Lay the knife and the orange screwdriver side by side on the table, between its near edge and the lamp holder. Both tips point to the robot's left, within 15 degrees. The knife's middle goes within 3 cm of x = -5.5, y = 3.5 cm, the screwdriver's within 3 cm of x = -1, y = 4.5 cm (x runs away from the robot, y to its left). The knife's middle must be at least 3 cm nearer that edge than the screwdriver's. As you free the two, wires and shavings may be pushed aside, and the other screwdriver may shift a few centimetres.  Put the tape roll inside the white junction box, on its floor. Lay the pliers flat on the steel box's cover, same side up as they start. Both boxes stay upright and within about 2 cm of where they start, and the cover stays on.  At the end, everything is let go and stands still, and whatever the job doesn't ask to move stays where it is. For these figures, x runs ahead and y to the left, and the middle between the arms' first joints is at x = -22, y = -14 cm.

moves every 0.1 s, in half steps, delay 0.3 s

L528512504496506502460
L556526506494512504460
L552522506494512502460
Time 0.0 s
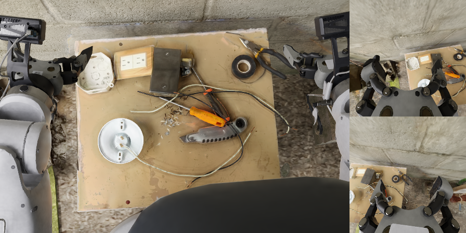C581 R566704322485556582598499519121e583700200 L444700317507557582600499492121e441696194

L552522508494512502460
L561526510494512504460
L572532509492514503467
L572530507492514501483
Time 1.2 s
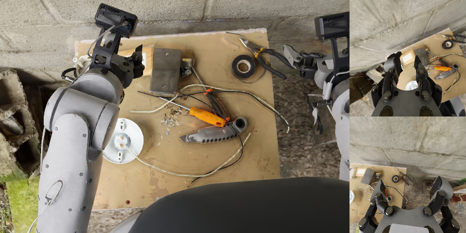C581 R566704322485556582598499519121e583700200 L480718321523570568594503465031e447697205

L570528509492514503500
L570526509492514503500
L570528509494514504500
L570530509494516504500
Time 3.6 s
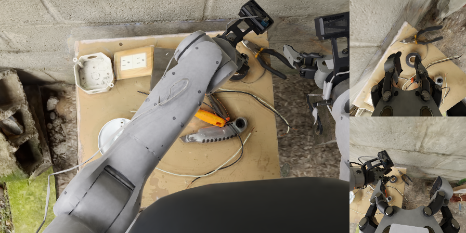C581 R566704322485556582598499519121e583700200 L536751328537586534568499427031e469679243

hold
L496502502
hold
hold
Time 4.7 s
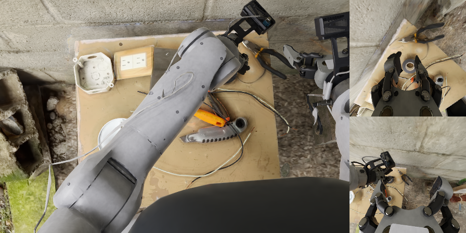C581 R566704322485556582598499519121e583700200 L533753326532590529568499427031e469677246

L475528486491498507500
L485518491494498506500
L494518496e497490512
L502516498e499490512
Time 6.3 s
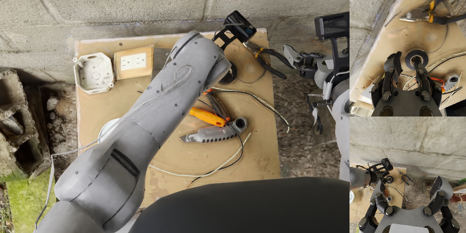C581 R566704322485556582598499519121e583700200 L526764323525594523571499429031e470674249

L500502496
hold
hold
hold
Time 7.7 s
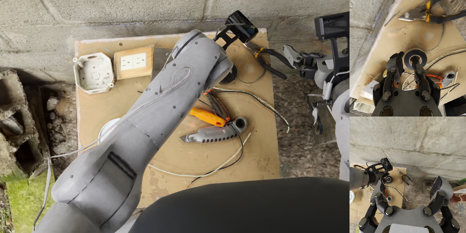C581 R566704322485556582598499519121e583700200 L526758322524595522570499429020e466676247

L444452500502470498490
L456484495498480500490
L456494499498482500490e464508493
L440498498498474500490e455512489
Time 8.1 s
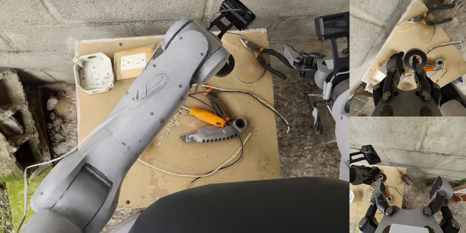C581 R566704322485556582598499519121e583700200 L518742322522594525578499437020e457681244

L434502497500476502490
L438502496498476500490
L432500497498472498490
L436502500500476500490
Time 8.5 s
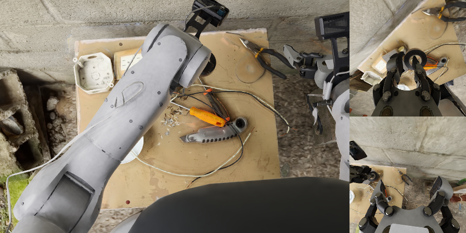C581 R566704322485556582598499519121e583700200 L508741321517595527586499450020e450684241

L436502498498476500490
L432500497498472500490e459502489
L434500499498474500490e457500491
L436500498498476502490
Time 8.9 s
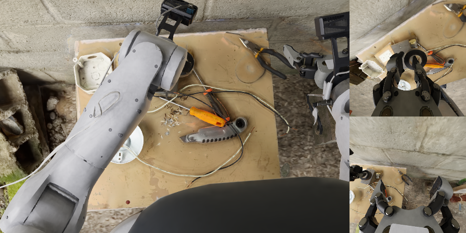C581 R566704322485556582598499519121e583700200 L496741320513595528594498466020e444686237

L432500497498472500490
L436502500500476500490
L434502497500474500490
L430500495498472500490e459494491
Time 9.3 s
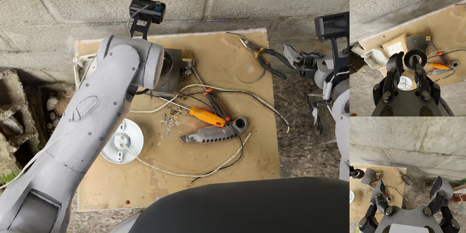C581 R566704322485556582598499519121e583700200 L482742320507595529599497485020e437686235

L434500497498476502490e456488497
L434498501500476502490
L434496501500472500490
L436500498498474500490
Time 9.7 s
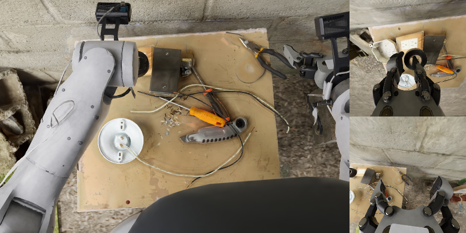C581 R566704322485556582598499519121e583700200 L469743318501596528600498504020e431687232

L442508498498476502490e472492496
L446512498498474500490e476492498
L448510500500478502490
L470504502500486500490
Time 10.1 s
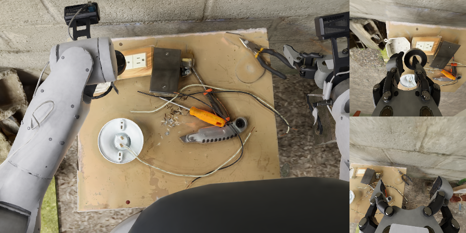C581 R566704322485556582598499519121e583700200 L457743318496596527597498523020e426686230

L484516501500488500490
L488522501500486500490
L492524499498488500490
L494518502498490500490
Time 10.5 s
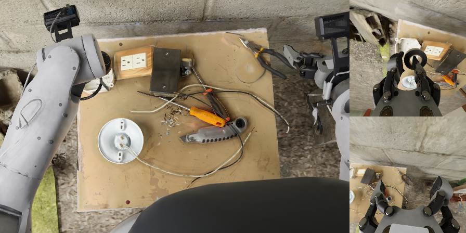C581 R566704322485556582598499519121e583700200 L450745318492596526594498534020e424685230

L494514502500490500490
L496512504500492500490
L496512502500492500490
L494512502500492500490
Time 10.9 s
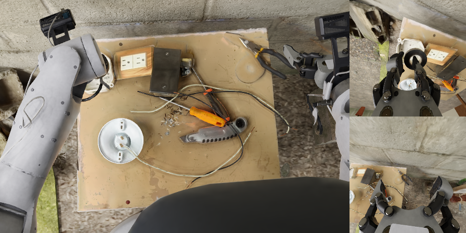C581 R566704322485556582598499519121e583700200 L449749318490597524591499541020e426686229

L496508502
L498506500
hold
hold
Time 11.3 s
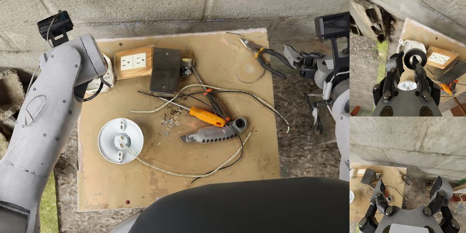C581 R566704322485556582598499519121e583700200 L448751318489597523589499545020e427686229

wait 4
L502514500
L504528500
L504522496
L502520498
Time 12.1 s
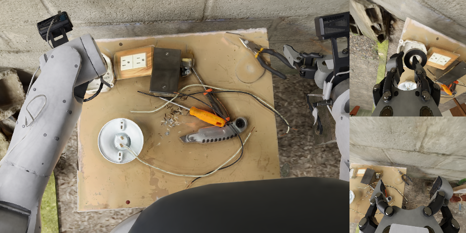C581 R566704322485556582598499519121e583700200 L448752318489596524589499545020e428687229

L500520502
L500522498
L500514498e517508493
L500512498e519508493
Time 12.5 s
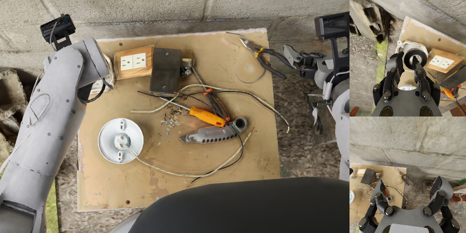C581 R566704322485556582598499519121e583700200 L448757318489597523589499545020e430688229

L502514498
L500516498
L500514500
L500514500
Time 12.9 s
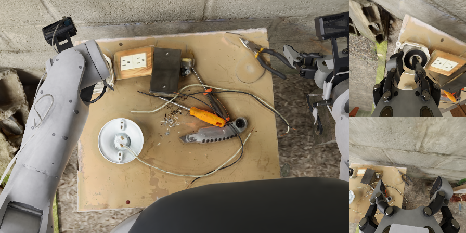C581 R566704322485556582598499519121e583700200 L448760318489597523589499545020e433689228

L500508500
hold
hold
hold
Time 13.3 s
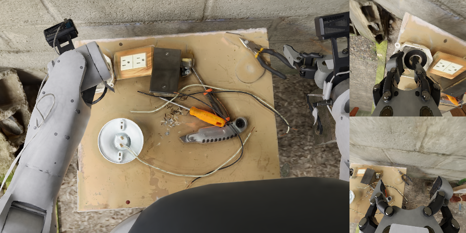C581 R566704322485556582598499519121e583700200 L448763318489597523589499545020e434689228

R477514488494488496460 L500500500500502500514
R452530475489478489460 L500500500500502500508
R461524479491484491460 L498500500500500500506
R461526479491482491460 L498476500
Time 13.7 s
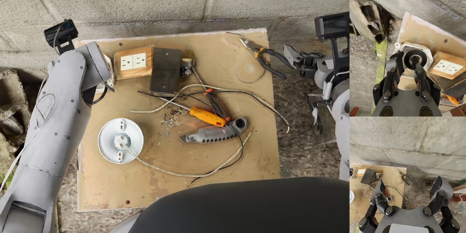C581 R564704321483557580598498522109e583700200 L448763318489597523589499545020e434689228

R452532473489476489460 L498454500
R456528477491480491468 L498456504
R459524479491482491484 L496448504e490498497
R454528477489478489495 L492434499e486496499
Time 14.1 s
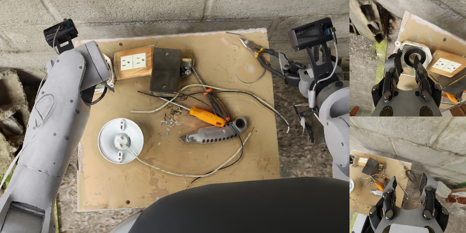C581 R555710316476564573593494537047e585700200 L448759317490597522589499545028e432689228

R455528479491478491500 L492432501
R452530477491476489500 L480440497510508503500
R448534472487474487500e520496525 L472442496516514505500
R456526477491480491500e520496525 L475462490512512505500
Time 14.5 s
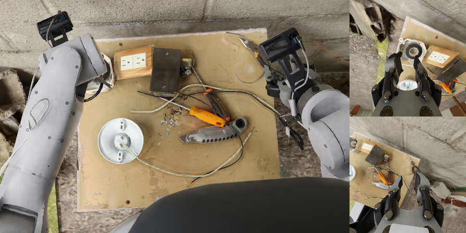C581 R546716311470571564586491550031e587700202 L448747317490597522589499545028e429688227

R459526479491480489500 L473464486514514505500
R450534472489476487500 L465460484518518505500
R455526479491480491500 L465468484516512505500
R455528479491480491500e508496535 L465468484516512505500
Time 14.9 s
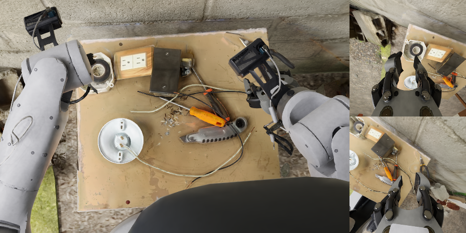C581 R536722306466578553576490564031e589699207 L443738316490594534593497536028e422687221

R450534476489476489500e507494543 L463460481518518507500
R463530481491478489500 L463466483514514507500e449476460
R463532481491478489500 L465468484514514505500e447472458
R454540477487476489500 L459460483518518507500
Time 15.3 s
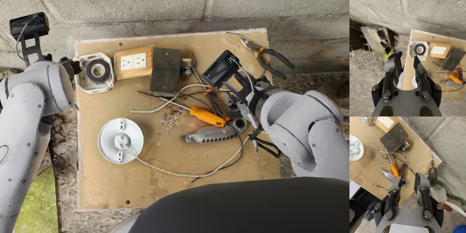C581 R526729300465584541564490576031e588699212 L436730313491588547597497525028e414686212

R457532479488480493500e501492542 L465468484514512507500
R461532483491480491500e505490546 L483486489506504502500
R471538486493478487500 L498498496
R469538484491480489500
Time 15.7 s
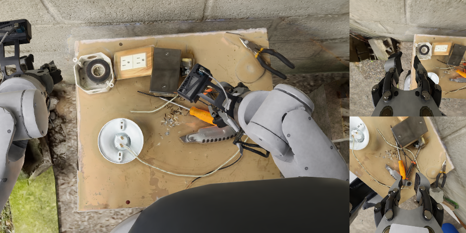C581 R517736295464589528551494586031e587698219 L429723311493582557599499515028e406682203

R478518492494490496500
R482516495496492498500e510488533 Le488490503
R484520493496490496500e513484539 Le488490505
R494524498497490492500
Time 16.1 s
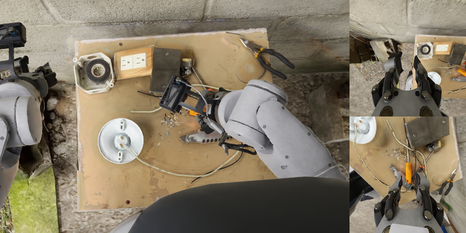C581 R512742293468593519540495591031e586697226 L429722310493582557599498514028e405681201

R492518497496492496500
R490512497496492498500
R490510497498494498500e508486529
R490510497498494498500e512484533
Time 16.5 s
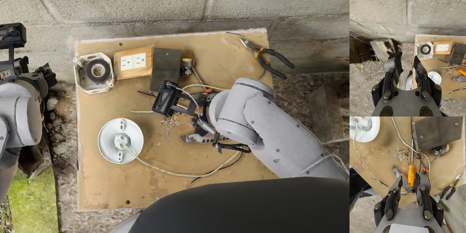C581 R510746291469594514534497594031e587695231 L429723310493582557599499514028e404680201

R498512500498494494500
R498512500498496496500
R494506500 Le492492503
R496502500e505492512 Le492492503
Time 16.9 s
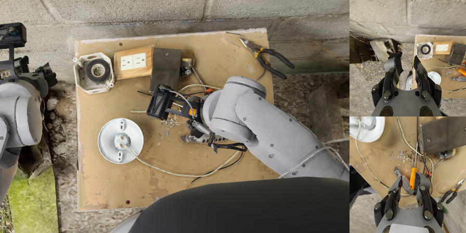C581 R508749290470595511530498595031e587693234 L429722310493582557599499514028e403680202

Re507492513
R504500504
hold
hold
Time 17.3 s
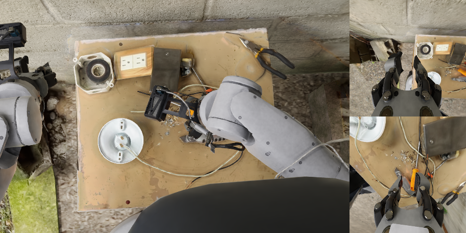C581 R507749290470595510529499596031e587693236 L429722310493582557599499514028e402679202

hold
R505520510
R509538519
R509532511
R503524508
R499524510e503490518
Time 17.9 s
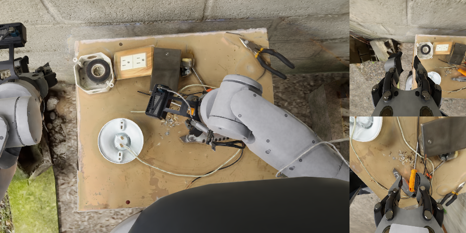C581 R508753292470595510529499596031e587692237 L429722310493582557599499514028e402679202

R503526510e505488518
R509522513
R506520506
R502516502
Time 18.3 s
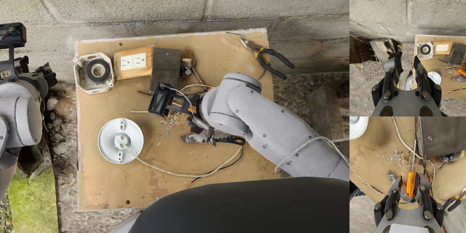C581 R509758294470595510529499596031e587691238 L429722310493582557599499514028e402679202

R498514500
R496514500
R496516498
R496512498
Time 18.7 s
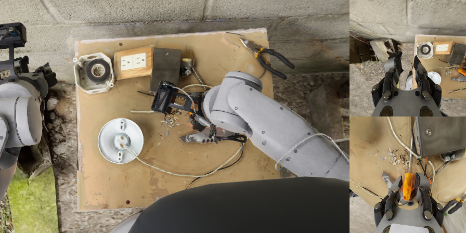C581 R510762295471595511529499596031e587691239 L429722310493582557599499514028e402679202

R496506498
R496502496
R496500496
R496500498
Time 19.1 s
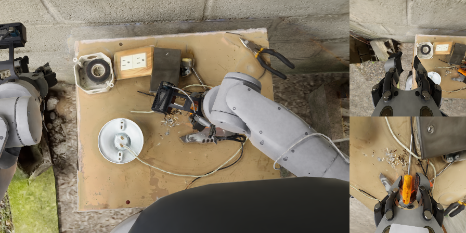C581 R510764296471595510530499596031e587691239 L429722310493582557599499514028e402679202

R496500498
hold
hold
hold
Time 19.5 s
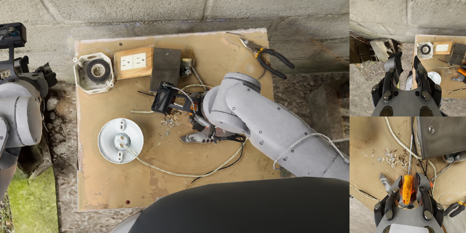C581 R510764295471595510529499596031e587691239 L429722310493582557599499514028e402679202

R500500498500500500494
R500500500500500500494
R500500500500500500489
R500500500500500500489
R500500500500500500489
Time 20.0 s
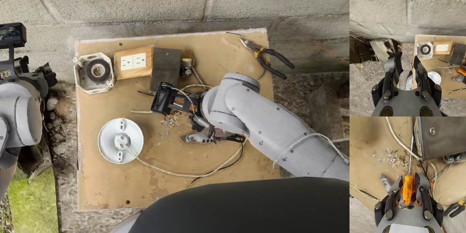C581 R509764295471595510529499596026e586691239 L429722310493582557599499514028e402679202

R502500500500500500490
R502500500500500500494
R500500500500500500494
R509488493495500490494
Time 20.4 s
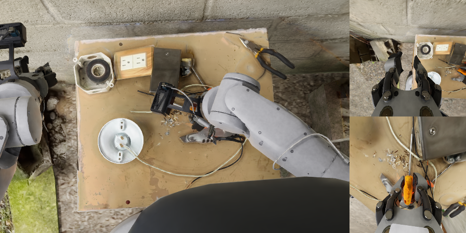C581 R509764295471595510529499596019e586691239 L429722310493582557599499514028e402679202

R517476485491500481504
R525474480493500483500
R532476474495500486500
R536470468497496492500e541484509
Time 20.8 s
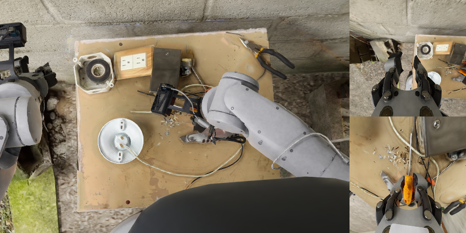C581 R512762293478597507529500596019e587691240 L429722310493582557599499514028e402679202

R526458466500490498500e555476512
R518436477506480506500
R503420480509476517500
R503448492507486511500
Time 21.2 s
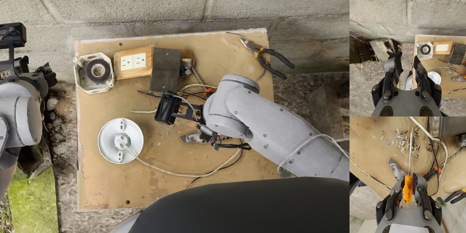C581 R517756286483599503526502596019e591689240 L429722310493582557599499514028e402679202

R504484500e517486509
Re507490511
R504498504
R504498504
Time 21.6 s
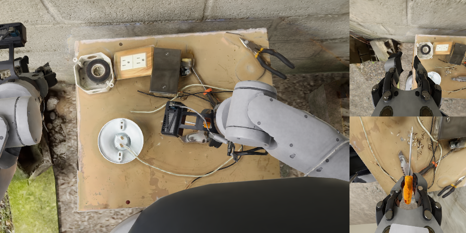C581 R517746283476597504516500599019e599686241 L429722310493582557599499514028e402679202

R502498502
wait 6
R473500486500496502500
R448500470500492506500
R442498468500492506500
R442500464500492506500e481494521
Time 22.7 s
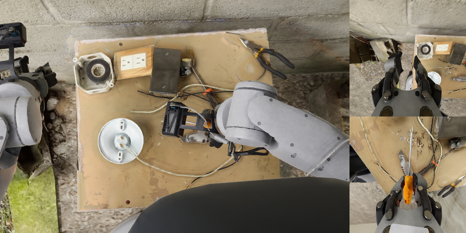C581 R516746283476597505515499599019e599685242 L429722310493582557599499514028e402679202

R437500461500490506500e476492526
R434500463502488506500
R452498477502492504500
R452500473500492504500
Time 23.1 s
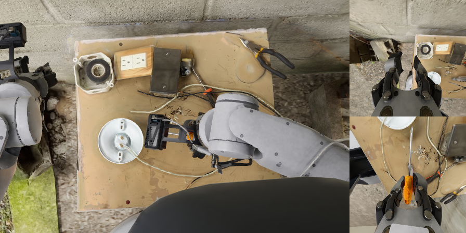C581 R505746276471596503509500600019e594686244 L429722310493582557599499514028e402679202

R444502466500492506500e469498518
R431500457499490508500e463496519
R456500475502492502500
R452500475502492504500
